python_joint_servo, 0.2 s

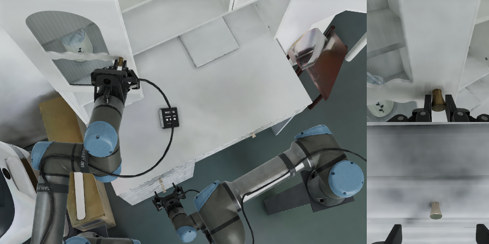R joints 14 -184 -84 -6 39 94, 205 139 -116, 78 14 -61, 18 -98 0, 87. L joints -108 -71 -107 -35 90 1, 462 160 830, 80 -29 -53, -34 -94 0, 20. Camera -47 116 2037, 24 -7 -97, -27 -96 0
right.servo_j([0.244, -3.204, -1.462, -0.101, 0.687, 1.647])
right.gripper.move(0.087)
left.servo_j([-1.892, -1.242, -1.863, -0.615, 1.564, 0.013])
left.gripper.move(0.020)

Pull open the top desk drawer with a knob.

right.gripper.move(0.088)
left.servo_j([-1.930, -1.294, -1.828, -0.604, 1.640, -0.036])
left.gripper.move(0.005)
